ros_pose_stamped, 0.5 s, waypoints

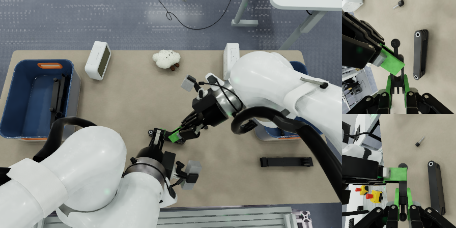R 439 -29 122, -36 77 -53, 68 -18 -71, 14. L 442 11 123, 68 -19 -70, -68 20 -71, 21. Camera 300 3 717, 33 -4 -94, -2 -100 3
right_pose: {position: {x: 0.4391, y: -0.0295, z: 0.1219}, orientation: {x: -0.768, y: -0.421, z: -0.030, w: 0.482}}
right_gripper: {position: 0.0144}
left_pose: {position: {x: 0.4418, y: 0.0114, z: 0.1227}, orientation: {x: -0.555, y: 0.737, z: -0.305, w: 0.234}}
left_gripper: {position: 0.0215}

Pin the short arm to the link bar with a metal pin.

right_pose: {position: {x: 0.4412, y: -0.0464, z: 0.1303}, orientation: {x: -0.787, y: -0.458, z: -0.058, w: 0.409}}
right_gripper: {position: 0.0003}
left_pose: {position: {x: 0.4196, y: 0.0402, z: 0.1306}, orientation: {x: -0.672, y: 0.635, z: -0.320, w: 0.206}}
left_gripper: {position: 0.0398}
